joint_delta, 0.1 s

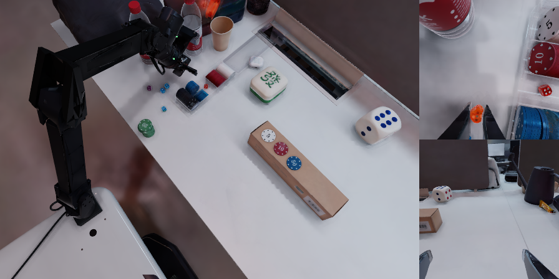R joints -1 0 0 -1 -2 1, 247 -299 152, 100 3 -5, 3 -100 -3, 88. L joints 24 116 92 -39 3 7, 454 488 56, 39 12 -91, 28 -96 -1, 15. Camera 198 6 747, 24 31 -92, 79 -61 0

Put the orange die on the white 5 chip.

L440444513429504509485
